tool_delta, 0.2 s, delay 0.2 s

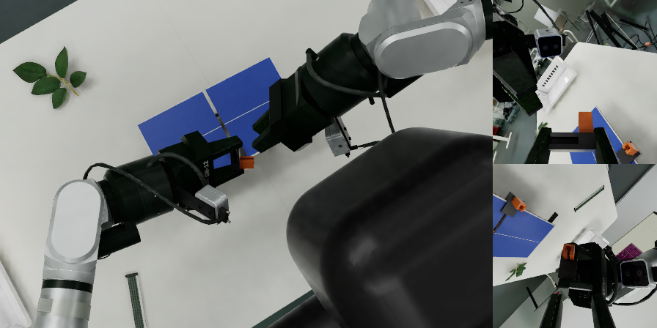R 21 870 181, -69 59 -42, -2 -60 -80, 26. L -22 920 157, 88 30 37, 4 73 -68, 40. Camera 1167, 0 99 16, 100 0 0

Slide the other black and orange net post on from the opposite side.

R500500500500500500501 L509466487505500511460
